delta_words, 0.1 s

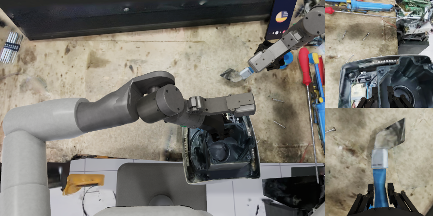R 303 792 332, -23 97 -3, -61 -12 78, 24. L 172 700 116, 70 71 -6, 6 -14 -99, 16. Camera 866, 0 97 23, 100 0 0

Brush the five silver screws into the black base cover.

R right 17 up 4 near 15 tipaway 3 ccw 5 tipright 2 close 24 L right 31 down 2 near 46 tipnear 3 cw 3 close 16
